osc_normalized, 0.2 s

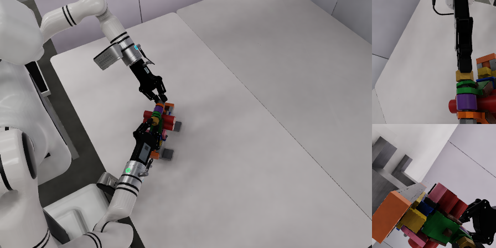R 306 -21 157, 71 70 1, -43 43 79, 23. L 369 46 163, 20 -72 -66, -50 50 -70, 22. Camera 115 -540 935, 29 50 -82, 86 -51 0

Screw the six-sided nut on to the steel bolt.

[-0.007, -0.001, -0.004, -0.006, -0.009, -0.002, 0.65, 0.000, 0.000, 0.000, 0.000, 0.000, 0.000, 0.72]
